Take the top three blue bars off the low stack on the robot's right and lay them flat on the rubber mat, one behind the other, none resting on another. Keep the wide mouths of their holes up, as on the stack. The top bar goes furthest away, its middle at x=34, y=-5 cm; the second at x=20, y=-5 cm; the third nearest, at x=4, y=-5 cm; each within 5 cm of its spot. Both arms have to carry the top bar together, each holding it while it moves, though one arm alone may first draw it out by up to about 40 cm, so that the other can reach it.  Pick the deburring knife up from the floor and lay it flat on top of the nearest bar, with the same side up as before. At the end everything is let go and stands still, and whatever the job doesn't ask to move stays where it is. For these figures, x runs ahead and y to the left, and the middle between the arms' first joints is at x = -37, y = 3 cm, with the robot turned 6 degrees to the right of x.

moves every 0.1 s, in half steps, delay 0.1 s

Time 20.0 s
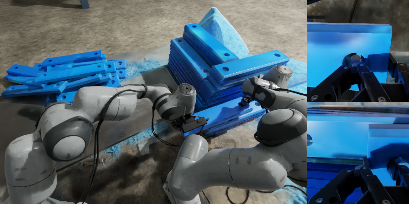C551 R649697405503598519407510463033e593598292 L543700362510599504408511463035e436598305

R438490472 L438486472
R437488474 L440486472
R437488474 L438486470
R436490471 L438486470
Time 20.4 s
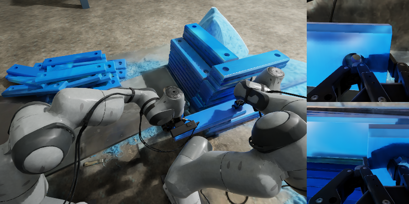C551 R636696399503598519407510463033e585592286 L530699356511599504408511462035e428588296

R437490474 L438486470
R437488474503498499490 L440486472
R436486476 L440486471
R437488474 L440486471
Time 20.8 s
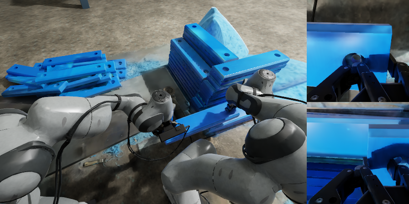C551 R621694393503598519408510463033e576588277 L515697349511599504408511462035e423580280

R437488474 L440486472
R437486474 L440486472
R438484476 L441486473
R436486476 L440486472501498498490
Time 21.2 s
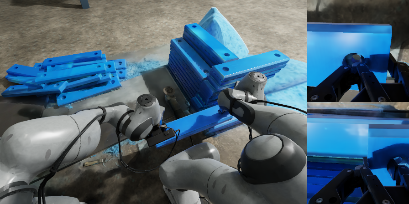C551 R607693387503598519408510463033e570588268 L502695342511599504408512462036e423576262

R437486474 L440486471
R436484476 L440486472
R433486479 L436488476
R432486483 L435488479
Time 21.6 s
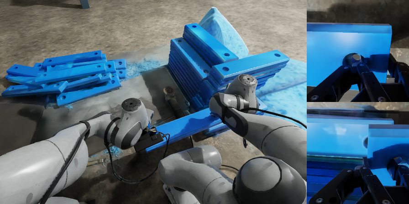C551 R594691381503598519408510463034e566591258 L489693336511599505408512462036e422576245

R431488485 L436490482
R431488493 L437492488
R430490501 L434494496
R429492507504498501490 L433494500
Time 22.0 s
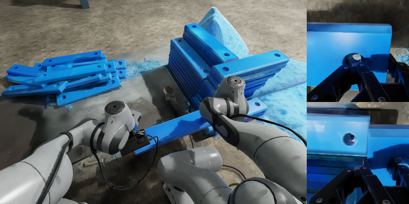C551 R580690378503598519408510463034e562594251 L475692333510599505408512462036e419578233

R430494516 L435496507
R431494524 L439498514501496498490
R428496534503496499490 L436500522
R430500541e525480546 L438504529
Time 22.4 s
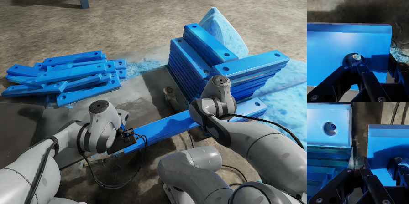C551 R567691380503598519408510462034e563593253 L461693335511599505408512461036e417579229

R435502547e522476555 L445506535
R442502551 L449506541
R445504556 L453508544
R444504558504496501490 L452508546499498497490
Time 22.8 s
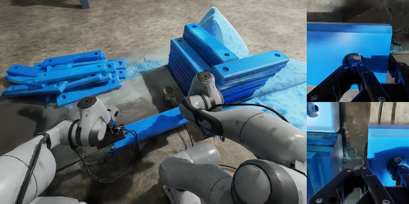C551 R554693388503598519408510462034e565588264 L449695342510599505409512461036e417578234

R445502560 L455508549
R448502559 L455508549
R446504558 L455508549
R445504560 L454508546500496500490
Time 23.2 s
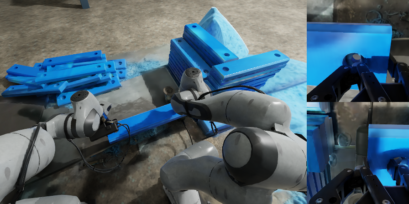C551 R544696398503598519409510461034e562581280 L439697352511599505409512460036e417576244

R445504560 L454508546
R445504560 L456510547
R445504560504496501490 L456510547
R445504562 L454510546
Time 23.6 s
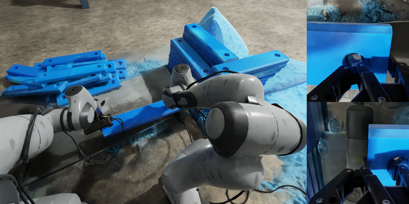C551 R533698408503598519409510460034e555577296 L429700361510599506409511459036e415575255

R443502560 L454510544
R443502560 L454510544499498497490
R445502560 L456510545
R445502562 L456510545
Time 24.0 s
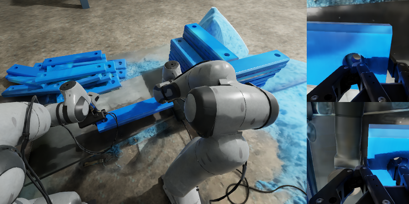C551 R523701418503598519409511460034e544576309 L418702371510599506410512459036e411575266

R445502562 L456510545
R443502562504496501490 L454510544499496497490
R445502562 L454510544
R445502560 L454510544
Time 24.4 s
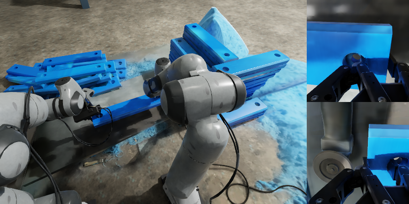C551 R512704429503598519409511459034e530578319 L408705381510599506410512458036e407577276

R443500560 L454510544
R443500560 L455510542
R443500560 L458508541
R445500562502496501490 L458510541
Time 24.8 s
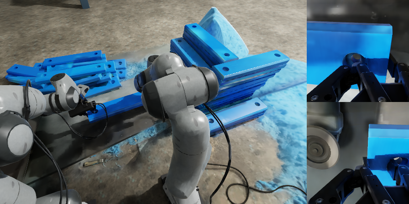C551 R502707439503598520410511459034e517583327 L398708390510599506410512458036e402581286

R445498562 L457510543496496499490
R443498562 L455510542
R443498560 L455510542
R443496562 L456510541
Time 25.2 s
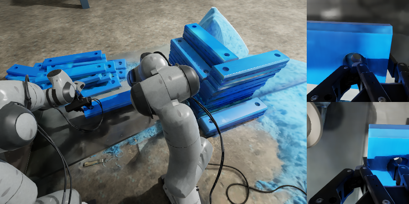C551 R491710449503598519410511458034e508589335 L388710400510599506411512457036e397585294

R443496562504496501490 L458510541
R443494562 L458510541
R443496562 L458512541
R443496562502496501490 L456512541499498497490
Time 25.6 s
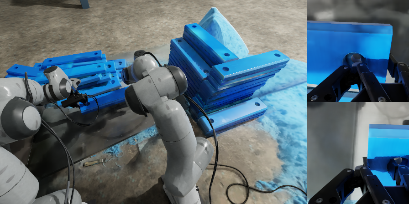C551 R481713459502598519410510457034e501598342 L378713410510599506411511456036e392591303

R443506560 L459522537
R449516555 L464532535
R461510542 L476530524
R473512531 L487532515
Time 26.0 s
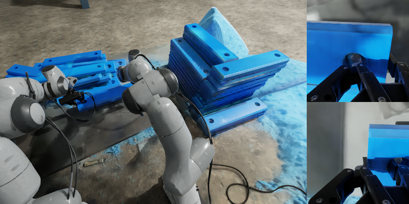C551 R471719469502598519410510457034e496607350 L369719418510599507411512455036e388599310

R481512521 L494530505
R483516520 L495536503
R483512520506496502490 L497534501
R489502515506496502490 L501522496
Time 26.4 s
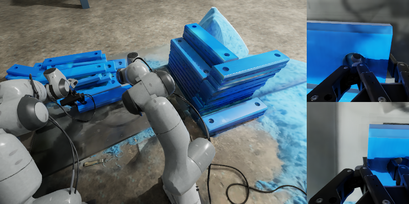C551 R469726471502598518410510457034e495613353 L366726421510599506411512455036e386604314

R492496512 L504516493
R492494512 L504516495
R489492513 L504514495
R489492513 L504512495
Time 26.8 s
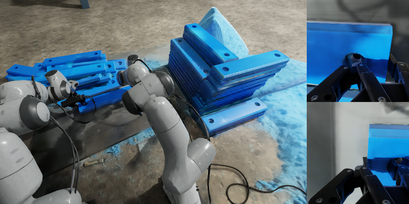C551 R469730471502598519410510457034e494615355 L366729421510599506411512456036e385606316

R489490513 L504512493
R490490512 L504510493
R491494514 L504512493
R491496514 L504510493
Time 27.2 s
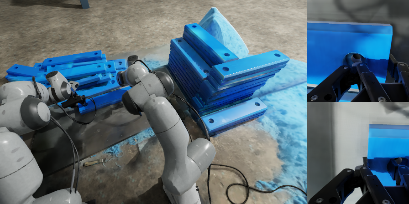C551 R469731471502598519410510457034e494616355 L366731421510599507411512456036e385607316

R491494514 L506506494
R491494514 L506504494
R491494514 L506502494
R491494514 L506502494
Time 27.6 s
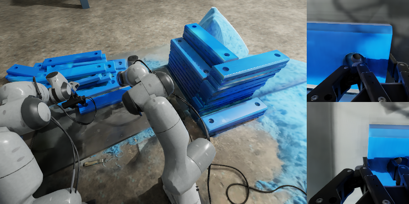C551 R469731471502598519411510456034e494616355 L366732421510599507411512456036e385607317

R491494514 L506502494
R491494514 L506502494
R491494514 L504500495
R491494514 L503500497
R491494514
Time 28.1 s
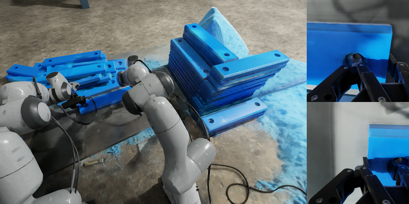C551 R469731471502598519411510456034e494616355 L366732420510599506411512455036e385607317

R491494514
R491494514
R491494514
R491494514
R491494514504498501519 L503498499498498499516
R491494514504498501519 L503498499498498499516
R491494514504498501519 L502498501500498500516
R495488515504498499512 L497504495500502500510
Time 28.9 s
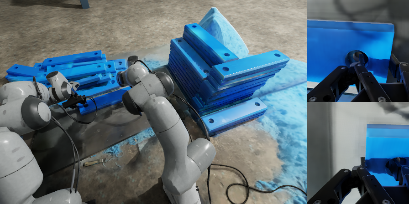C551 R468732471501598519411509456045e494616355 L367731421511599506412513454046e385607317

R500486506 L490512491
R501492503 L490508497
R501494503
R499496502
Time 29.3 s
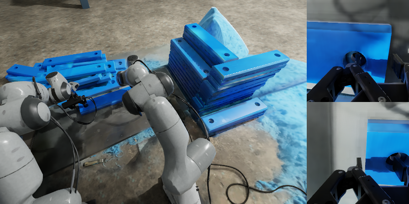C551 R468731472501598520411510455053e494617355 L367732420511599506412513455052e385607317

hold
L496500499
hold
hold
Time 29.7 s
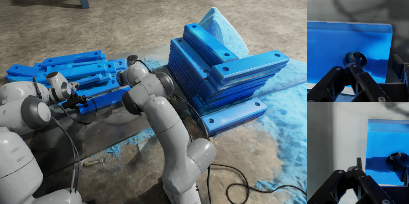C551 R468730472501598520411510455053e494616355 L367732420511599506412513455052e385607316

R499478497 L497478497
R501456492 L495456496
R513430471 L507430477
R530424446 L522424459
R540442439 L535440450
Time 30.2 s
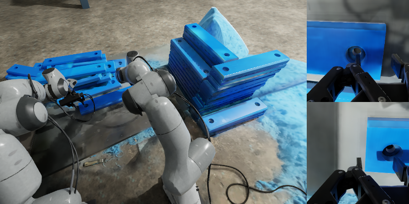C551 R469719470501598521411510455053e496609351 L367722418511599505412512455052e386602312

R543462442 L536456453
R542482453 L534470460
R544486453500502500500 L538476460500502500500
R548486448 L543480457
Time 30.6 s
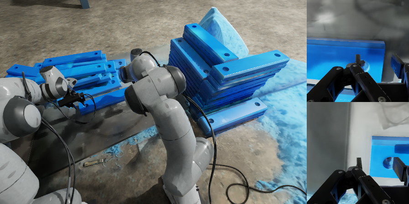C551 R477710460501598520411510456053e502597342 L374713409511599505411512455052e391592303

R552492447 L546484456
R550494447 L543486457
R550492449 L544486453
R550492449500502500500 L544486455502502501500
